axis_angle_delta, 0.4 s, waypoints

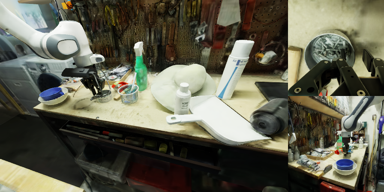R 517 -140 35, 0 0 -100, 1 100 0, 35. Camera 66 -569 365, 79 27 -55, 28 -96 -8

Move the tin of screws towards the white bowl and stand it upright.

position: 0.0 0.0 -0.2; rotation: -0.22 -0.98 0.04 0.2; gripper: 3.4
